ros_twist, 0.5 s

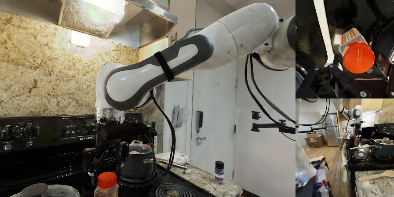R 657 150 194, 0 0 -100, 34 94 0, 75. Camera 342 505 439, 46 -89 1, -89 -46 4

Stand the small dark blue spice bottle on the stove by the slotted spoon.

twist: {linear: {x: -0.063, y: -0.121, z: 0.093}, angular: {x: 0.01, y: 0.00, z: -0.04}}
gripper: {position: 0.076}
